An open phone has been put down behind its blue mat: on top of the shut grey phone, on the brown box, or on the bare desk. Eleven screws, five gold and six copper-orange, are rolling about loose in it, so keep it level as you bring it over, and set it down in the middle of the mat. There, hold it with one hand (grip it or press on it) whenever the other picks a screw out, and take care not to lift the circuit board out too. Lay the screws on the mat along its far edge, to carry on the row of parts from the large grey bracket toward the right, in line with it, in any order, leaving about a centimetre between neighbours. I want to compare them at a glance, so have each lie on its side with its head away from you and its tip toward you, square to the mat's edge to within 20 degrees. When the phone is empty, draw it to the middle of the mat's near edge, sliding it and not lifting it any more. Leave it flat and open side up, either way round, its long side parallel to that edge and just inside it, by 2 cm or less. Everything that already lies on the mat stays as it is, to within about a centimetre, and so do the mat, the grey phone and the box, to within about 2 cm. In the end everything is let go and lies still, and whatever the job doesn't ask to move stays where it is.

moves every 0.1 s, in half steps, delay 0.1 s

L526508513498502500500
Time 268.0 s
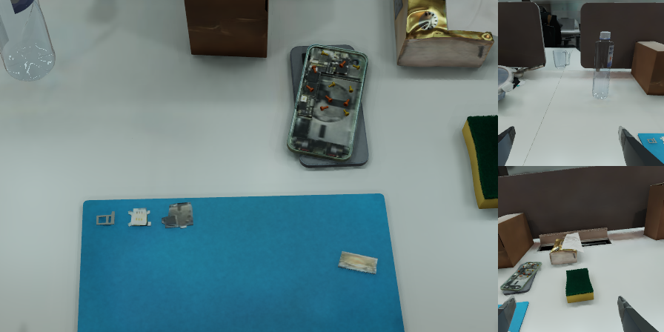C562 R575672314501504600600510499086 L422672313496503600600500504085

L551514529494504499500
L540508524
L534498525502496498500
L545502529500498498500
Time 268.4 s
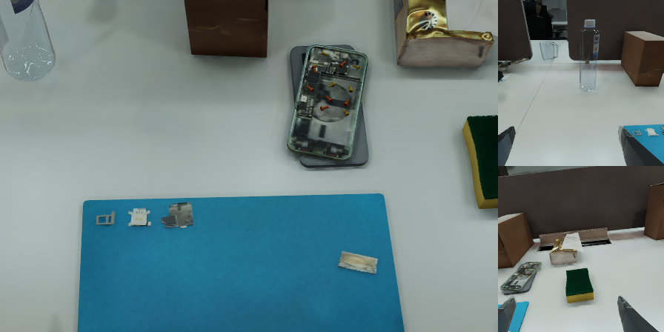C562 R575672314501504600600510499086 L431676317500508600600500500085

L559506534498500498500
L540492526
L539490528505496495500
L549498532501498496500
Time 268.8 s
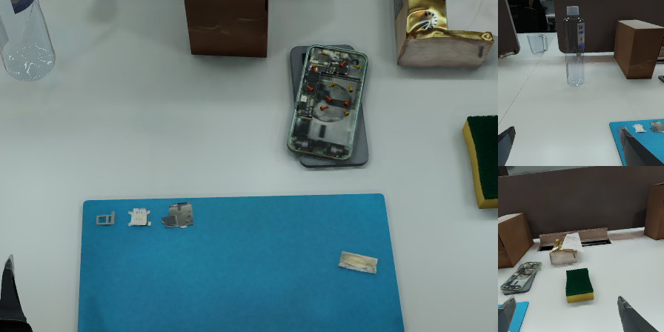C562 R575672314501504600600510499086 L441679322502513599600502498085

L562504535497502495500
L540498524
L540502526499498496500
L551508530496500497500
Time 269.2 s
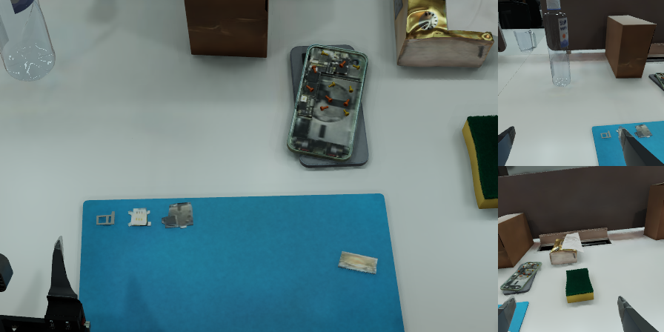C562 R575672314501504600600510499086 L451682327504516599600501496085

L564510535496502497500
L542506525
L540506524498500498500
L549510530496500499500
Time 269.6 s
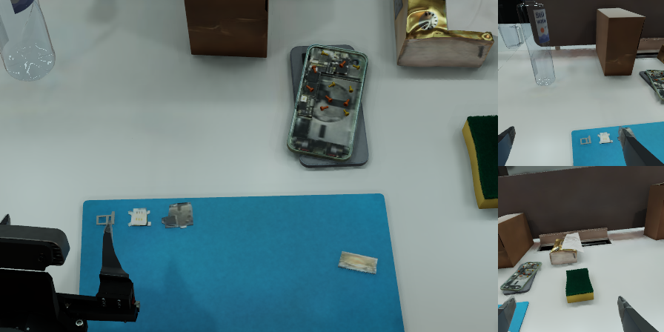C562 R575672314501504600600510499086 L462684333506519598600501493085

L564514535494502499500
L542512523
L540514522494500499500
L549516530492500500500
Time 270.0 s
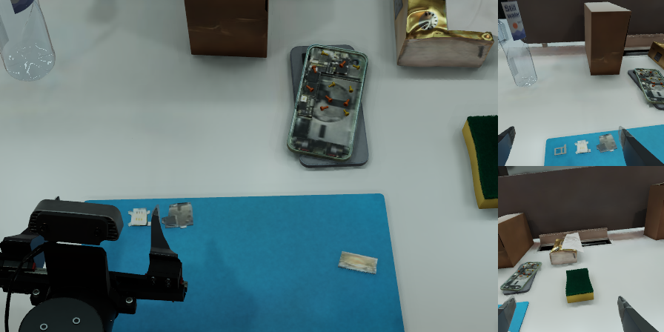C562 R575672314501504600600510499086 L472686338509522597600500491085

L562520535492502500500
L540516522494502501500
L540514522494500501500
L553514529494502501500
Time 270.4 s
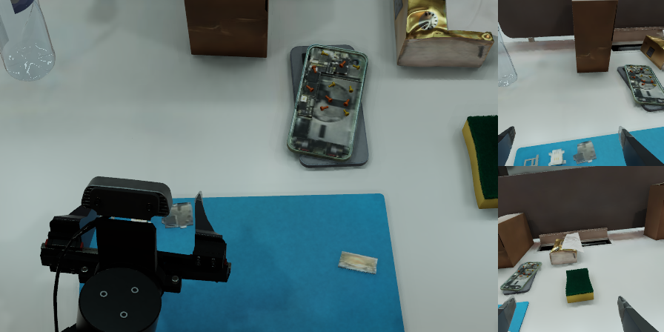C562 R575672314501504600600510499086 L482689344511527596599500489085

L565518533492504500500
L541516520494502501500
L545516521494502501500
L556516527493502503500
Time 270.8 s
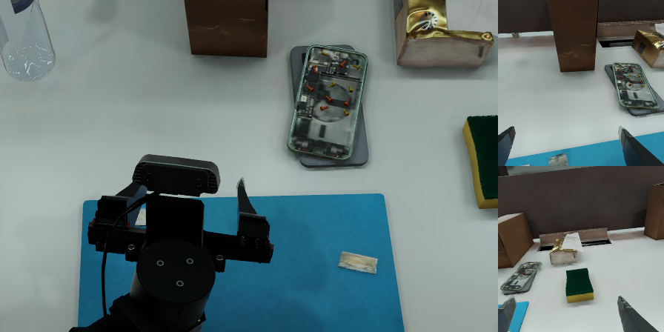C562 R575672314501504600600510499086 L492692349513530594599500486085

L565518533491504502500
L542514523494502501500
L543516521494502501500
L554516527494504501500
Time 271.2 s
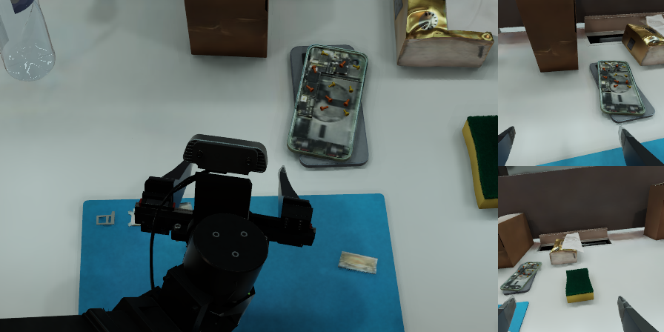C562 R575672314501504600600510499086 L502695354515534593599500484085

L567518532491504502500
L543514521493502503500
L537514518493502503500
L537512520494502501500
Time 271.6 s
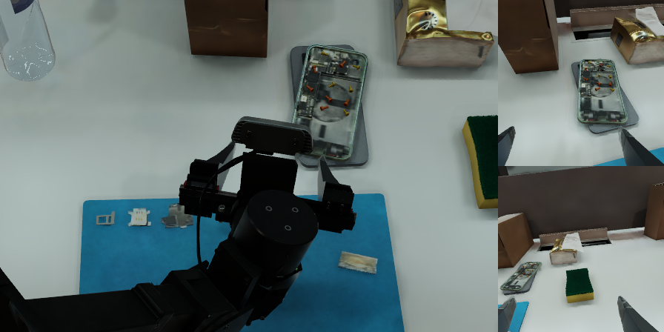C562 R575672314501504600600510499086 L512698359516538591598501482085

L541510520494502501500
L534510515
L521506508498502500500
L517504507
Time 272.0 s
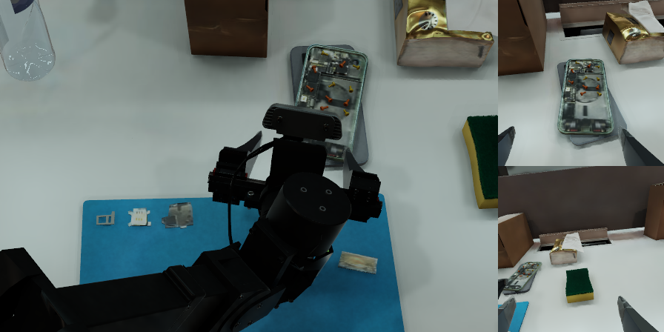C562 R575672314501504600600510499086 L519701362517540590598501481085

L516502509
L516502509
L515502507
L515500507
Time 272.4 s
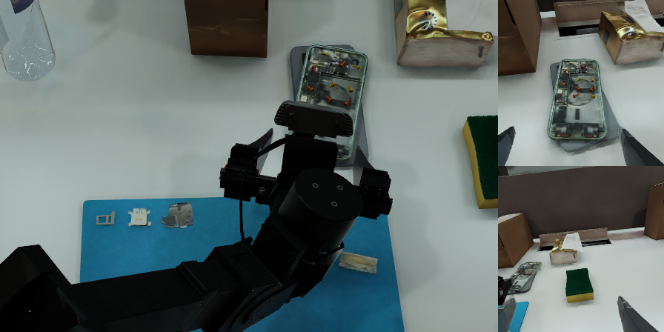C562 R575672314501504600600510499086 L522702364518540590598500480085

L513500507
L511500506
L507500504
hold
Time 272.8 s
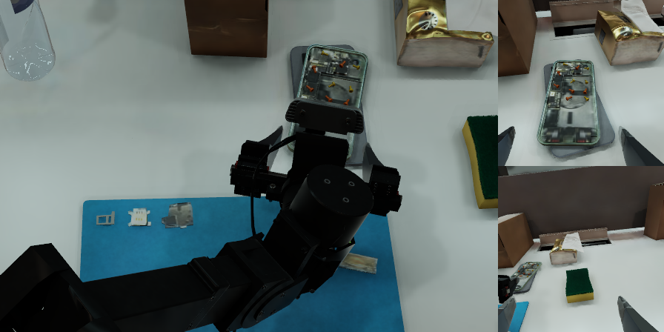C562 R575672314501504600600510499086 L524702365518540590598500480085

hold
L498496502
L498496502
L498496502
L498496502
hold
L498510508
L499524516500502500500
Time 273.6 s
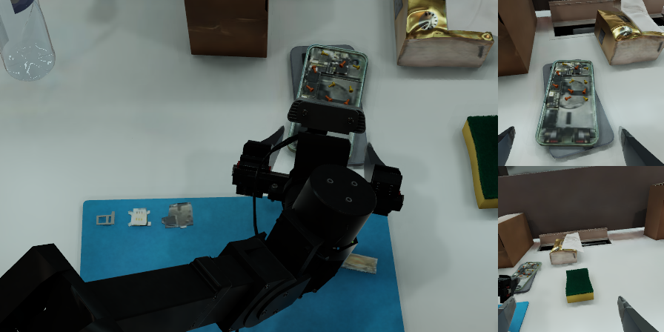C562 R575672314501504600600510499086 L524702365518540590598500480085

L498534520
L501532516
L504522513
L507510507
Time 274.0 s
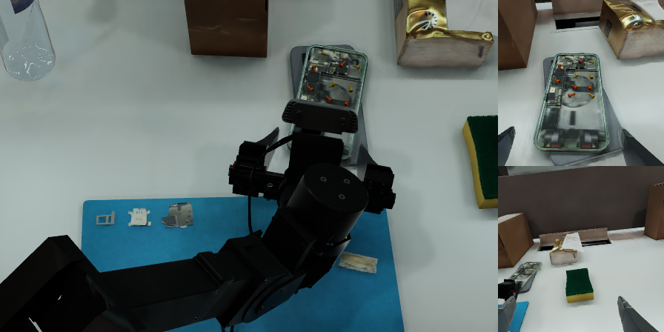C562 R575672314501504600600510499086 L523708368517541590598500481085

L507508504
L505512503
L504516503
L504514501
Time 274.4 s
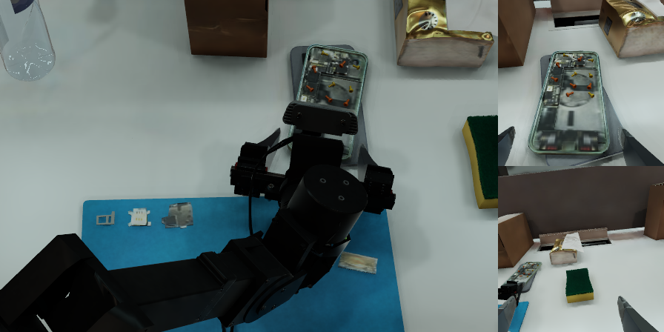C562 R575672314501504600600510499086 L523711368518541590598500481085

L504512501
L504512501
L504510501
L504504501
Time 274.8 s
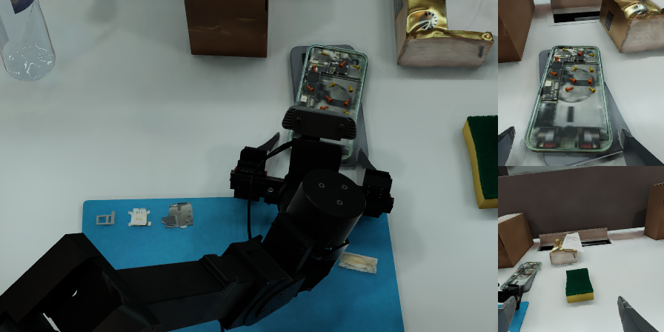C562 R575672314501504600600510499086 L523712369518540590598500481085

hold
hold
hold
hold
hold
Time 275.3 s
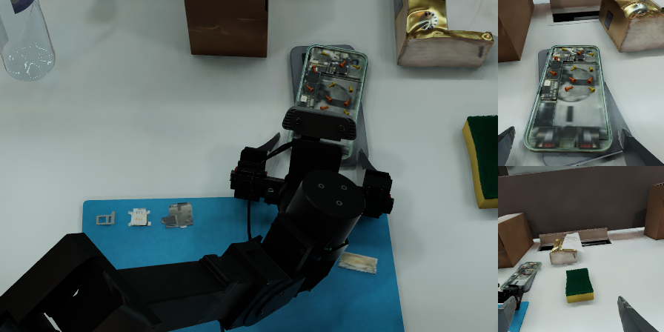C562 R575672314501504600600510499086 L524712369518540590598500480085

hold
L500502500500502502475
L500502500500500502475
L498502500500500500485
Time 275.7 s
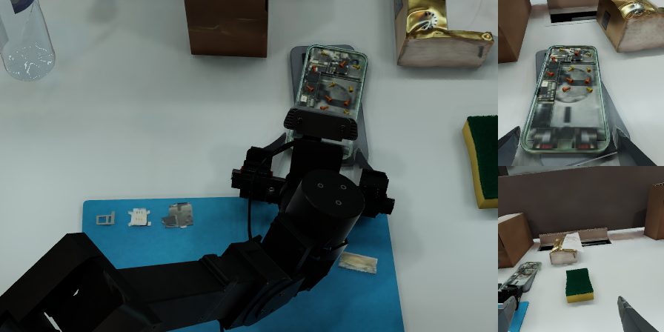C562 R575672314501504600600510499086 L524712369519540590598500479073

L498502500500500500488
L498502500500500500488
L498502500500498500488
L498484500
L498468500
L498450498
L498436500
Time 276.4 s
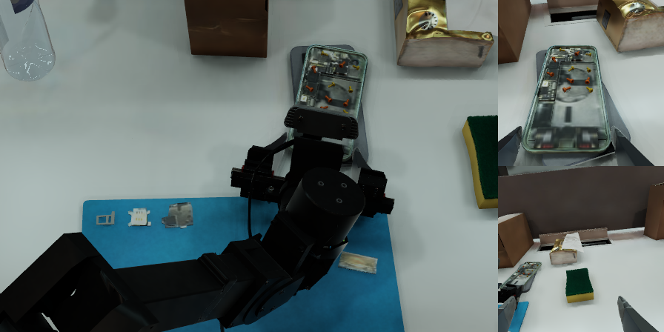C562 R575672314501504600600510499086 L524711368519542589598502479073

L502446502
L502464502
L502480502
L502480502
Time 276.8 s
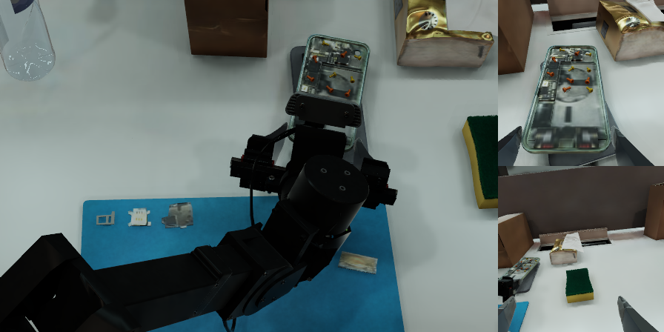C562 R575672314501504600600510499086 L524706368519542589598502479073

L502480502
L502480502
L502480502
L502484502
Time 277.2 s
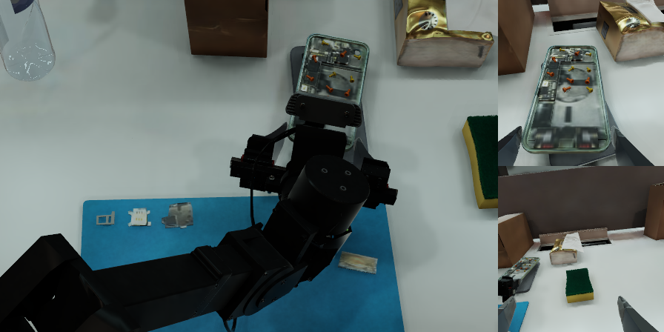C562 R575672314501504600600510499086 L524705368518541589598501479073

L502490502
L502496502
hold
hold
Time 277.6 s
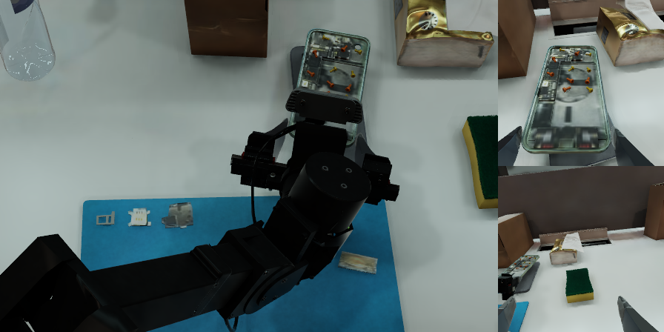C562 R575672314501504600600510499086 L524704369518541590598501480073

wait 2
R476512508486502499500 L489502484500510500490
R453522513469502500500 L478502467500520502490
R446522516464506499500 L467504451500532502490
R452520517465510499500 L464502444500538500490
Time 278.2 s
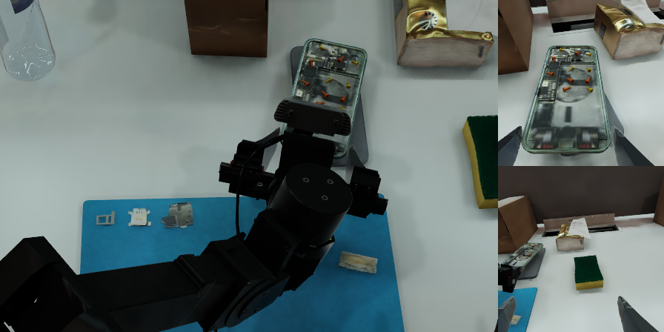C562 R566676316499521598600508499086 L520704363526541587596501471073

R469518510475510501500 L476500457502530500490
R469518510477510502500 L476500455502530500490
R459522512471508502500 L468502445502536500490
R464518509475506501500 L475504452500532500490
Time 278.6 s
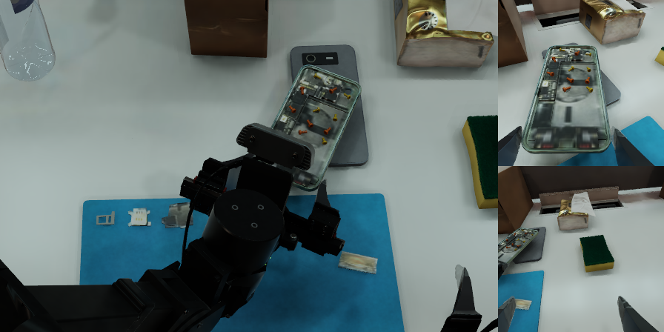C562 R558681319502539592600507495086 L513705353542542581589500454073

R466518509473506501494 L475502452502532500490
R459522510469508500494 L468502445502536500490
R464518507473506501500 L475504450502532502490
R464522505473506501488 L476504448502534500490
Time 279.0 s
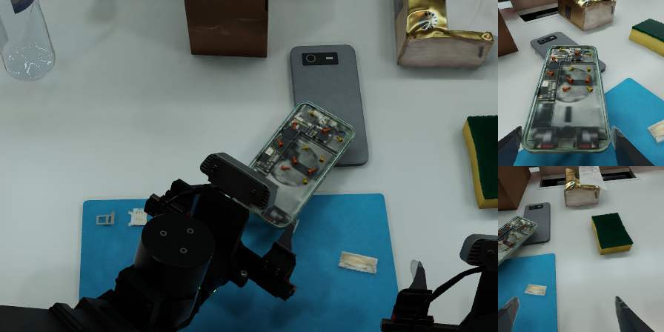C562 R549685321504557582600505492078 L505704344557541571578500438073

R457524510469506500488 L467504440502536500490
R462522507473504501493 L476506444500534500490
R460522504471502500488 L474504446500534502490
R454524505467502500489 L467506438502538502490
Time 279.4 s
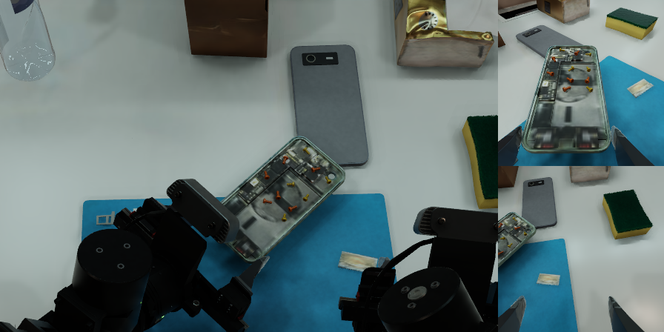C562 R542688323505568573599504489065 L500704336567541562568500427073

R461520502473502501493 L474508444500534500490
R461524502469502500487 L473510442500534500490
R452528505463502501488 L466508434500538500490
R463522503471502500493 L478508445500532500490
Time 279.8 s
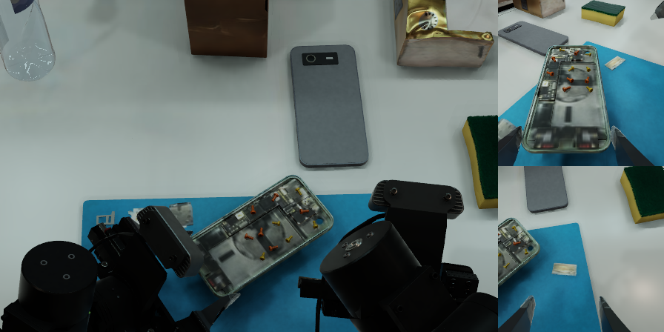C562 R532692326504581558599503488048 L493704327577541549553500415073

R464522499469502500488 L481518449498524502490
R453524503465502501489 L478528447498520502490
R438530506457502502482 L480536455498516500490
R440532504455502501488 L491536472500512500490
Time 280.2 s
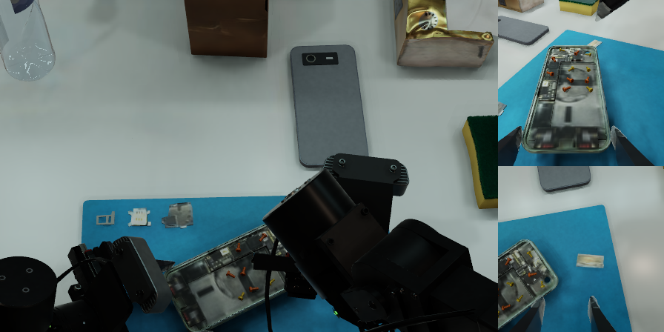C562 R522697328503592540599502487032 L488708320581542541545500411073

R442532503455502501482 L501534484500508498490
R447528498457502502488 L503532484498508498490
R469518494469502500493 L503520486498506498490
R477514493474502499494 L503510486496506499490
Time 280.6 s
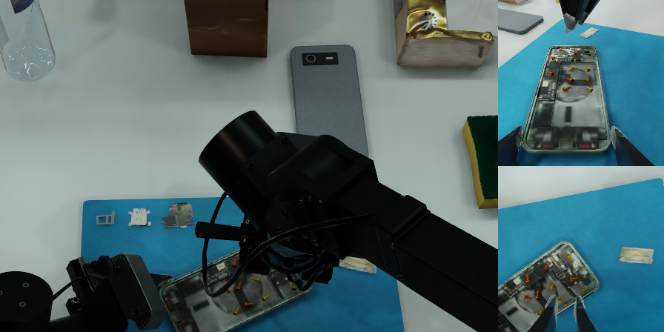C562 R511703330501599517599502486015 L488712320581541541544502410073

R476512495474500499494 L501508486496506499490
R474514497475500501500 L501510486496506499490
R481510492478500500500 L501510486496506499490
R491504492486500497500 L501508486496506499490
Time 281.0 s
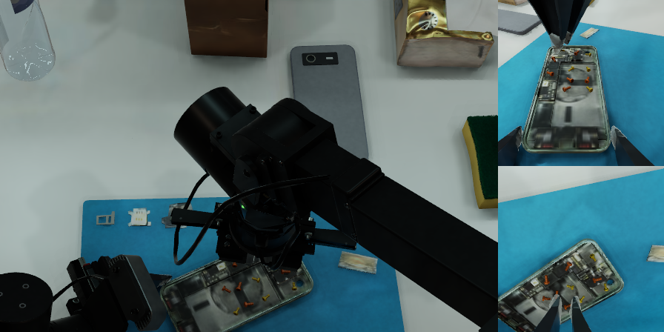C562 R505705331499600504599502485010 L488712319582541541544501410073

R496502491491500496500 L500506488496506499490
R495502493495500497500 L502506492
R491504494 L501506494
R491504494 L501504496
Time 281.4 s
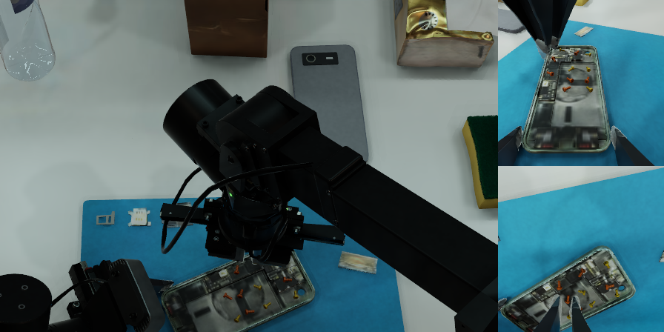C562 R503706332499600501599501485010 L488713318583541539542500409073

R491504494
R491502494
R495500493
R502498492
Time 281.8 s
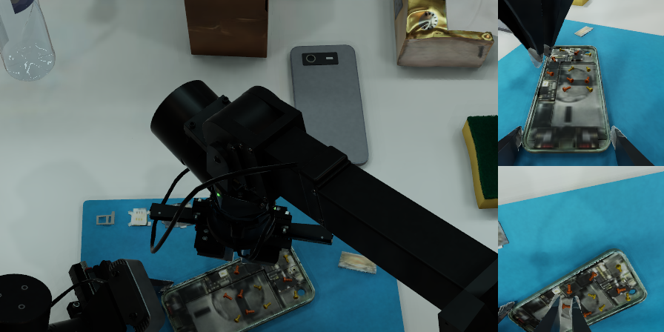C562 R501707332499600501599501486010 L488713318583541539542500409073

R505498493
R505498493
R505498493
R505498493
R503498495
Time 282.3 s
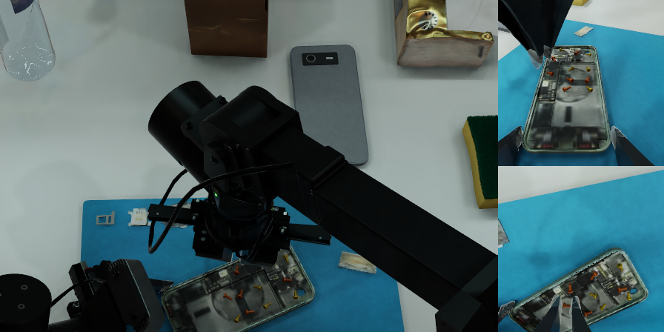C562 R501707332500600500599500485010 L488713318583541539542500409073

R503498496
hold
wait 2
R498518498
R496534497
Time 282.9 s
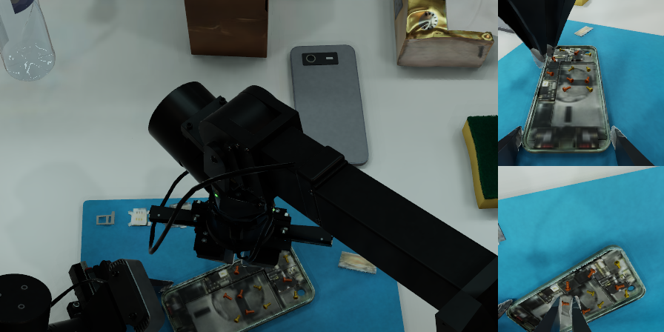C562 R501708331501600500599499485009 L488713318583541539542500409073

R496536499
R495532503
R497518504
R497510504
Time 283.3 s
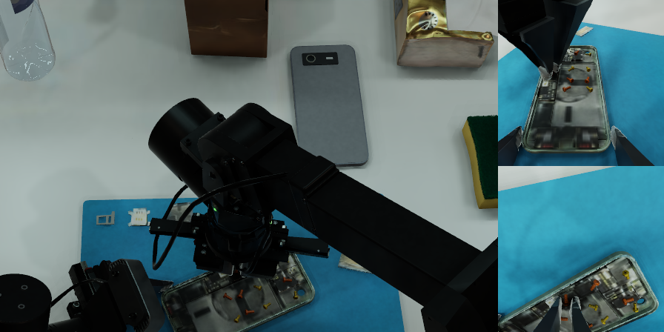C562 R501713331500600500599499485009 L488713318583541538542500409073

R500506502500498500490
R500504502500498500490
R502506500
R502506500
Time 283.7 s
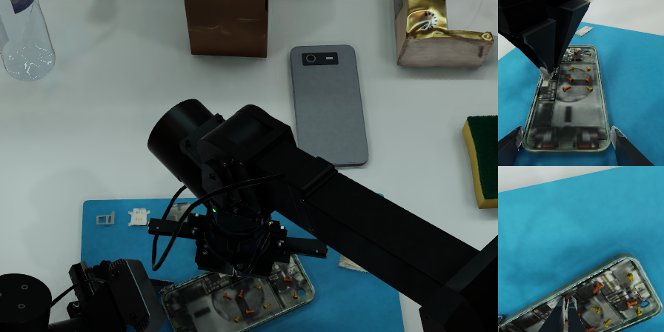C562 R501713331500600500599500486004 L488713318583541538542500409073

R502504500
R502476500
R502448500
R502454500
R502472498
R502488498
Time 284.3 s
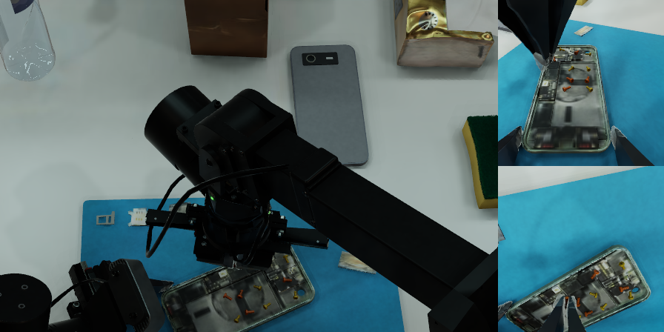C562 R501708331501600499599499486004 L488713318583541538542500409073

R500490500
R500488502
R500488502
R500490502
R500494502
